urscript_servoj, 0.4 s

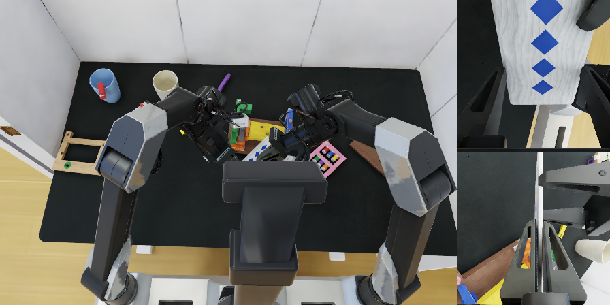R joints 33 109 -84 37 39 -124, 277 -31 198, -18 73 -66, 38 67 64, 9. L joints -32 123 -98 55 -45 26, 271 21 165, -39 -67 -63, -68 -24 69, 69. Camera -30 40 968, 39 1 -92, 1 -100 -1
servoj([0.5811, 1.9076, -1.4655, 0.6513, 0.6731, -2.1569]) # right
rq_move(232) # right
servoj([-0.5584, 2.1428, -1.7170, 0.9566, -0.7929, 0.4601]) # left
rq_move(68) # left

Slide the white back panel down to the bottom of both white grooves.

rq_move(255) # right
rq_move(162) # left
